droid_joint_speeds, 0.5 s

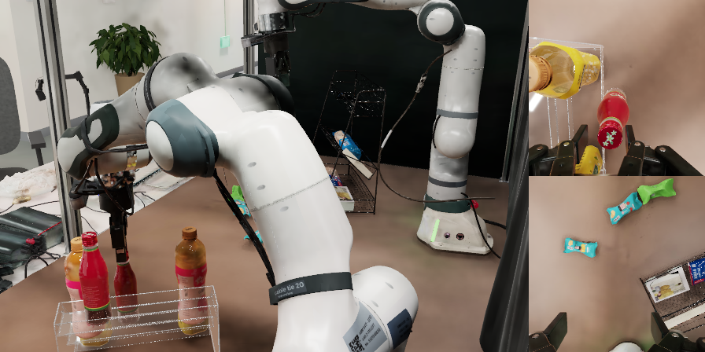R joints 9 -1 1 -93 0 84 5, 503 -430 456, -14 -1 -99, 7 -100 0, 87. L joints -14 30 -16 -92 11 120 -69, 617 230 186, 0 1 -100, 60 -80 0, 45. Camera -147 1107 777, 39 -85 -34, -91 -42 0

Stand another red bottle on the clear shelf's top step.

[0.00, 0.00, 0.00, 0.00, 0.00, 0.00, 0.00, 0.00, 0.00, -0.04, -0.01, 0.03, -0.02, -0.07, 0.01, 1.00]
